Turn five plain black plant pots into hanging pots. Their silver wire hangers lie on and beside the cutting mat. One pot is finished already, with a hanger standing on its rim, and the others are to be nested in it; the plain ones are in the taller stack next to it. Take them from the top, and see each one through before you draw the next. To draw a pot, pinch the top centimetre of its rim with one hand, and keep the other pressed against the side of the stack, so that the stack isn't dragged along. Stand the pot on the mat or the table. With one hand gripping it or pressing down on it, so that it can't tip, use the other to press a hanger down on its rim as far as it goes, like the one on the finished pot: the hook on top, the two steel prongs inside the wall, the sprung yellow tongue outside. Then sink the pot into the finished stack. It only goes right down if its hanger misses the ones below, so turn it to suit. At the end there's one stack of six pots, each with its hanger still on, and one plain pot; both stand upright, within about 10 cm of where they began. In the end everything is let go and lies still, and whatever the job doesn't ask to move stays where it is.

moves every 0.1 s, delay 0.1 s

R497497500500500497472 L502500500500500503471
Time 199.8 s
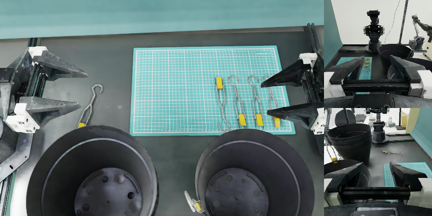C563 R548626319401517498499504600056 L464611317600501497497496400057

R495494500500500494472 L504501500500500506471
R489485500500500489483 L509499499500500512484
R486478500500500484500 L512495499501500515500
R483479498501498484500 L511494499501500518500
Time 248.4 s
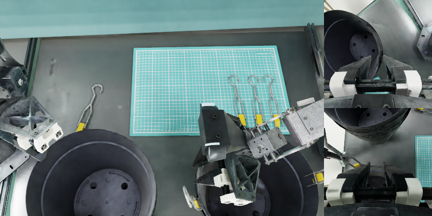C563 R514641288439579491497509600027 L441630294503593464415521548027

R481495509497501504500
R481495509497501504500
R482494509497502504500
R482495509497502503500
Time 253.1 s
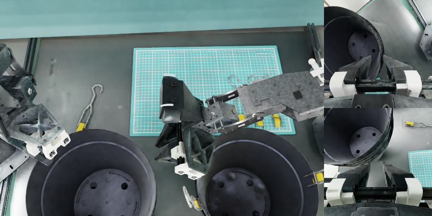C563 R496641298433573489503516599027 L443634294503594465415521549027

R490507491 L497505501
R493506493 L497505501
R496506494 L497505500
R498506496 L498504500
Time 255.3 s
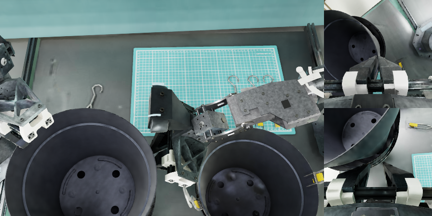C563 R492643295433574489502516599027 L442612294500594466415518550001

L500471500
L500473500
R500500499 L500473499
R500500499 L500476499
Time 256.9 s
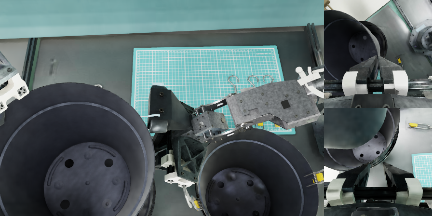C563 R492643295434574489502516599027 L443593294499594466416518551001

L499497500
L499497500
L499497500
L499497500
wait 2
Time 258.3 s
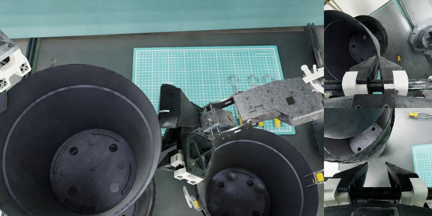C563 R497647297436576488505520598037 L444590298504594466413520545001

R521500529492508498500 L517497530500491501500
R522502529491509498500 L518497534500490501500
R523504531491510496500 L519500536500489501500
R525506529490510495500 L519502536500489500500
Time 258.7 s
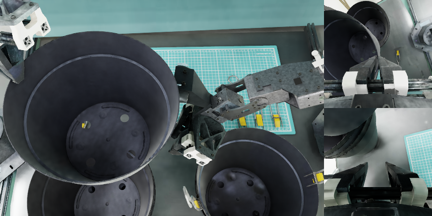C563 R505650307438578487516529594038 L449587310509594466408520533001

R520504523492508496500 L516503529500492500500
R521505523492509496500 L516508529500492500500
R524507522491509494500 L518513531500491500500
R521507521492508494500 L516512528500492500500
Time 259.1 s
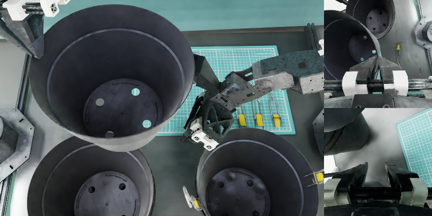C563 R511653312442580485526536590038 L454588319513594468405521523001

R522508522491509493500 L515518529500492500500
R524509521490509492500 L515524530500492501500
R520507518492508494500 L512522524500494501500
R521508518492508493500 L512525524500494501500
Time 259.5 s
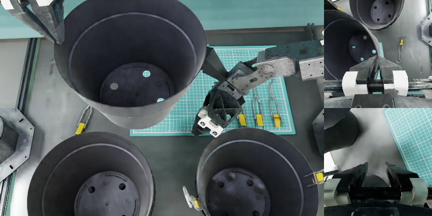C563 R519657319449584481540543581038 L459593330518593469403523512001

R523509517491508492500 L513530525500494501500
R518506513493506494500 L511524521500495501500
R518507514493506493500 L510526520500496502500
R520509512491507491500 L510531521500496502500
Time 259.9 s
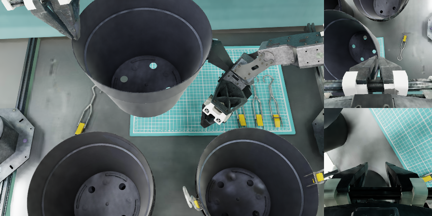C563 R525661324456587477552546572038 L463599337521593471403524506001

R522512515490509489500 L511537523499496502500
R522514516489510488500 L511537523500496501500
R522514514489509488500 L510536520499497501500
R521514513489509487500 L509535517
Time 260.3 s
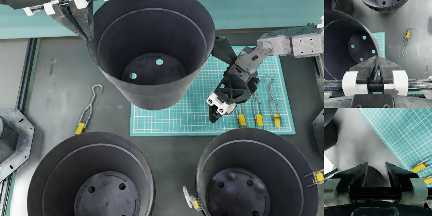C563 R532665328465589470564546561038 L466609344523593472403524501001

R520514513490509488500 L508533514499499502500
R518512513490509488500 L507530513
R517511513491510488500 L506529513500499501500
R516510513491510488500 L505528513
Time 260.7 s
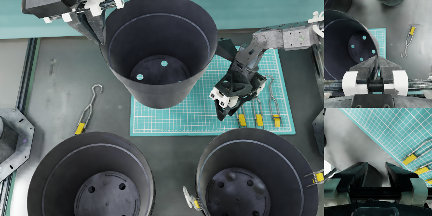C563 R538670332476590463576541550038 L469618349523593472403524499001

R515510513491509488500 L504527512
R514509514491509488500 L503527511
R513509514492509488500 L503526510
R512509513492509488500 L503525510
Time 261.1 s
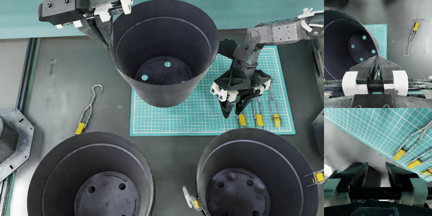C563 R543675335486588455586533538038 L471626353524593473403525498001

R512508512492509489500 L503524509
R512507511492509489500 L502522509
R511507512493509489500 L502521509
R510506512493508489500 L502521508
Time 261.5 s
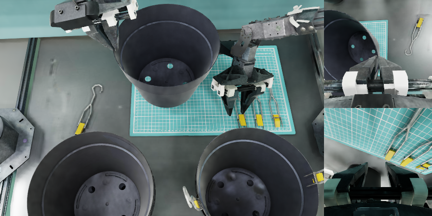C563 R547678338494586448594523527038 L473633356524593473403524498001

R510506511493508489500 L502520507
R509505510493508490500 L501519506
R509505510494508490500 L501519506
R509505510494508490500 L500518506
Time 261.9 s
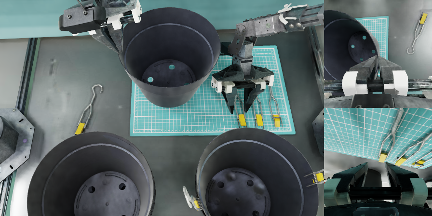C563 R549681340500582443597513519038 L474638358524593473403524498001

R508503510495507491500 L500517504
R506502509495507492500 L499516503
R505500507497505495500 L499516501
R504499505498504497500 L498515500
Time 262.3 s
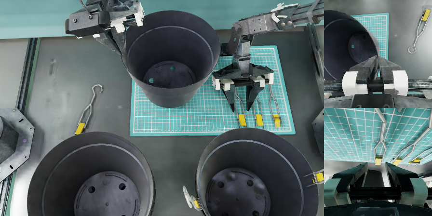C563 R551684342506578438599501511038 L475643361524593473403524498001

R503498504498503499500 L498513498
R503497504 L497512499
R502497503 L497511498
R501496502 L497512498
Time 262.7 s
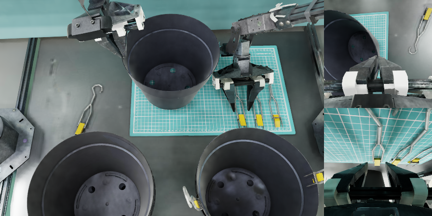C563 R552684343506577437600500509038 L475646361524593473403524498001

R502497502 L497511499
R502497502 L498510499
R501497501 L498508498
R500498501 L497506498
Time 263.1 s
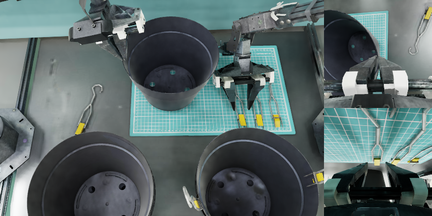C563 R552684344505577436600500508038 L475648361524593473403524498001

L497504498
L497504498
L497504498
L497504498
L498503498
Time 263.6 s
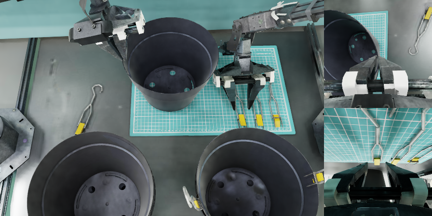C563 R552684344505576436600500507038 L475649361524593473403524498001

L498503498
L499502499
L498502499
L498502499
L498502499
L499502499
L499502499
L499502499
L499502499
L499502499
L499502499
R500504500 L499502499
R500507500 L499502499
R500512501 L499502499
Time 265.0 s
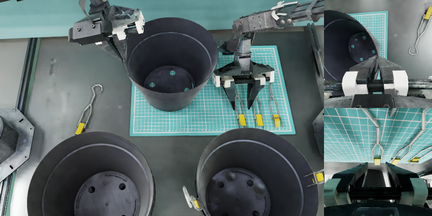C563 R552684344504577436600500507038 L475649361524593473403524498001

R501517500500501499500 L499502499
R502516500 L499502499
R502512499 L499502499
R503508499 L499502499
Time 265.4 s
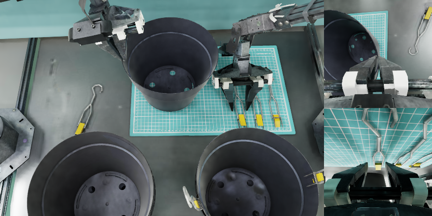C563 R551687344503578437600500506038 L475649361524593473403524498001

R502506499 L499502499
R502505499 L499502499
R502505498 L499502499
R502505498 L499502499
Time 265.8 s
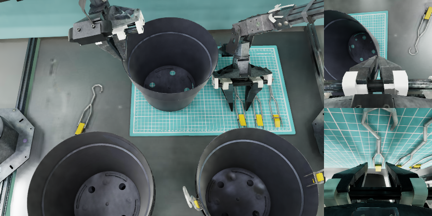C563 R551687344504578437600500506038 L475649361524593473403524498001

R502504499 L499502499
R501502499 L499502499
L499502499
R500500500499500500462 L499502499
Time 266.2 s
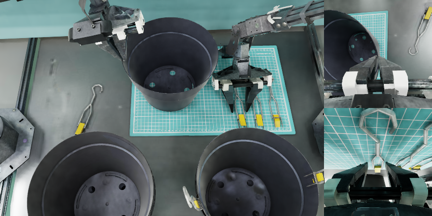C563 R552688344504577437600500506038 L475649361524593473403524498001

R501500499499500500462 L499502499
R501500500500500500477 L499502499
R500500500500500500478 L499502499
R500500500500500500478 L499502499
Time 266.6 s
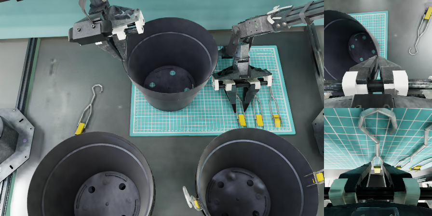C563 R552689344504577436600500506023 L475649361524593473403524498001

R500500500500500500478 L499502499
R501495499 L499502499
R501489497502500501490 L499502499
R501478492508499504490 L499502499
R499467488513498507490 L499502499
R496463484517497509490 L499502499
R494463483519497509490 L499502499
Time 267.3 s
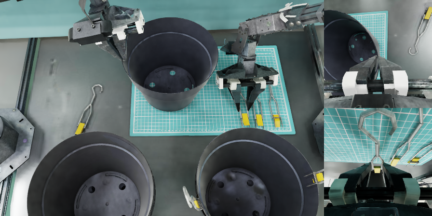C563 R553683342502581441600502506023 L475649361524593473403524498001

R491462485521498509490 L499502499
R489461487522498509490 L499502499
R486460490522497509490 L499502499
R483460491522497509490 L499502499
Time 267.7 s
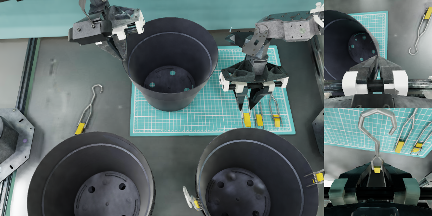C563 R550669336494593465599510510023 L475649361524593473403524498001

R480461494523497509490 L499502499
R476459496524497510490 L499502499
R475460498524496510490 L499502499
R473460500524496510490 L499502499
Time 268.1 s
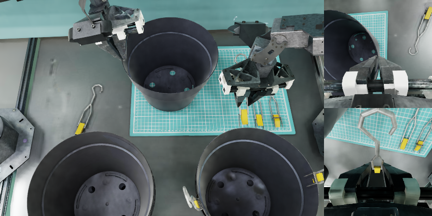C563 R546658334488599490598514516023 L475649361524593473403524498001

R473462501523497510490 L499502499
R474463501522496509490 L499502499
R474465501523496509490 L499502499
R473465501524496509490 L499502499
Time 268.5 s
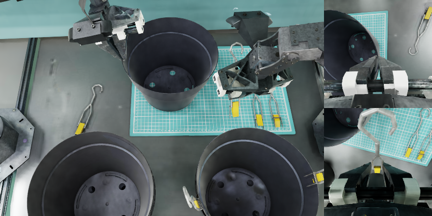C563 R539648334481597515596516523023 L475649361524593473403524498001

R473468501524496508490 L499502499
R473471501524496508490 L499502499
R474474502524496507490 L499502499
R474475502524496508490 L499502499
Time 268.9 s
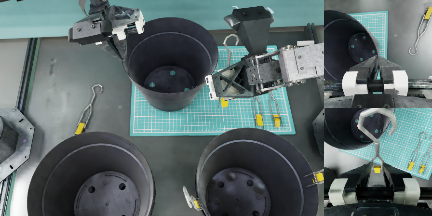C563 R532639334474588540594515530023 L475649361524593473403524498001

R476477502523496507490 L499502499
R477479501523496507490 L499502499
R478481500522496507490 L499502499
R480484499521496507490 L499502499
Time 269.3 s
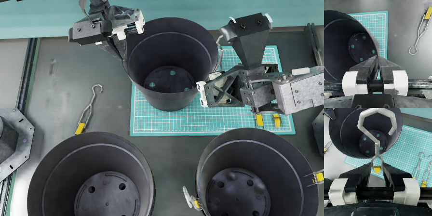C563 R527635335468575558592511536023 L475649361524593473403524498001

R484486499514497505490 L499502499
R486490499514497504490 L499502499
R486491500516497505490 L499502499
R488493497514496504490 L499502499
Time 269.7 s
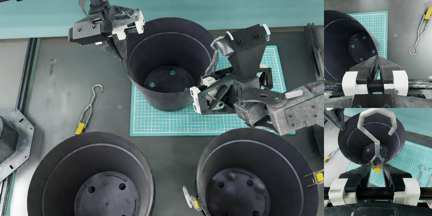C563 R522632336463560571591507541023 L475649361524593473403524498001

R489494497515496504490 L499502499
R488495498517496504490 L499502499
R489496498515496504490 L499502499
R491496496512496503490 L499502499
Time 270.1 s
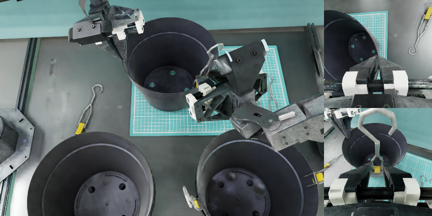C563 R520632336460546579590503544023 L475649361524593473403524498001

R492496497510497503490 L499502499
R494496496507497503490 L499502499
R495496496504498502490 L499502499
R496495496502498502490 L499502499
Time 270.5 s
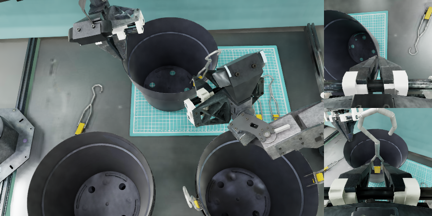C563 R519632337458539582589500546023 L475649361524593473403524498001

R496495496502498502490 L499502499
R496495496502498502490 L499502499
R496497496 L499502499
R497497498 L499502499
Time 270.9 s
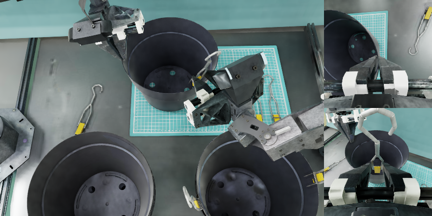C563 R518631336456537582588500547023 L475649361524593473403524498001

R498499499 L499502499
R499499499 L499502499
R499498500 L499502499
R499498500 L499502499
R499498500 L499502499
L499502499
L499502499
L499502499
L499502499
L499502499
R500501499 L499502499
R501503498 L499502499
R501506498501501500490 L499502499
R502508497 L499502499
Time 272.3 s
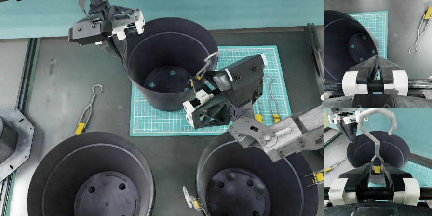C563 R517631335456536582588501547023 L475649361524593473403524498001

R502510497502501500490 L499502499
R503509498 L499502499
R503510498502501499490 L499502499
R503508499 L499502499
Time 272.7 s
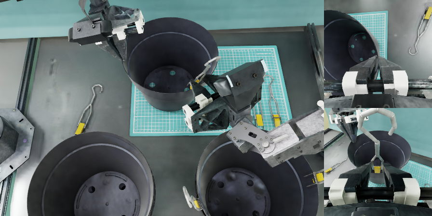C563 R517632334456535583588502547023 L475649361524593473403524498001

R504507500 L499502499
R504505501 L499502499
R504505502 L499502499
R503505501 L499502499
R503505501 L499502499
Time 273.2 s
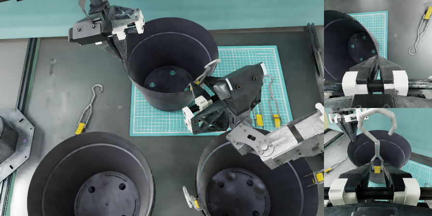C563 R517633334456534583589502546023 L475649361524593473403524498001

R503504500 L499502499
R502502501 L499502499
R501501500 L499502499
L499502499
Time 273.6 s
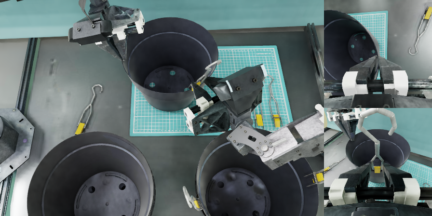C563 R518634334456534583589500546023 L475649361524593473403524498001

L499502499
L499502499
L499502499
R499504501499501500490 L499502499
R499508501 L499502499
R498513502 L499502499
R498515503 L499502499
